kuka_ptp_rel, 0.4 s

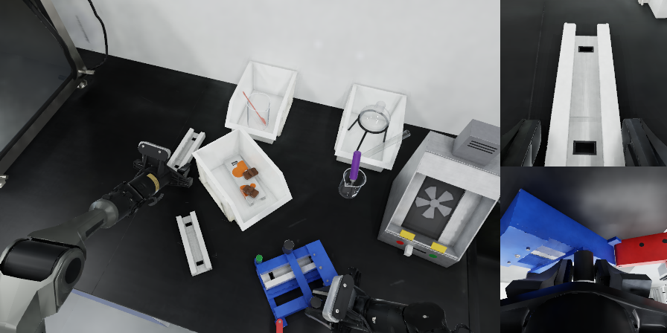R joints 6 109 -60 60 54 -116, 334 -101 67, 7 71 -70, -100 10 0, 22. L joints 7 133 -81 38 -16 -33, 586 334 20, 85 -6 -53, -7 -100 0, 52. Camera 171 -8 790, 51 16 -84, 30 -95 1

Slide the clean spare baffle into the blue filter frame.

R: GRIP(0.0)
L: PTP_REL {A1 -0.02, A2 0.00, A3 -0.02, A4 0.00, A5 0.02, A6 -0.09}
L: GRIP(4.2)
